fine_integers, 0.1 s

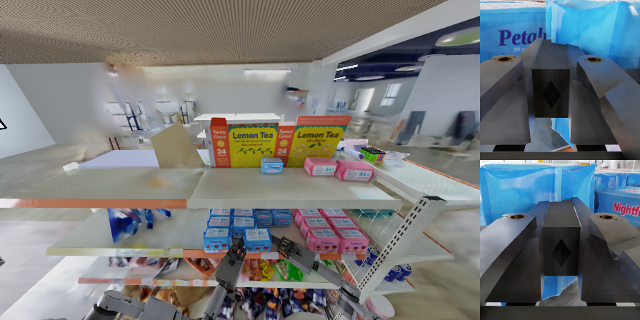R 569 -159 64, 60 80 0, 80 -60 -1, 0. L 559 0 62, 92 -38 -6, -38 -93 2, 0. Base. Camera 96 -1 769, 90 2 -44, 1 -100 -1
56901,-15857,6418,-16661,-8276,-16588,0,55928,-20,6169,20647,-3852,19438,0,0,0,0

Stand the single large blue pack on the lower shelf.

57111,-15843,5718,-16824,-8175,-16363,0,56064,246,5494,20802,-3937,19120,0,-7,-7,3
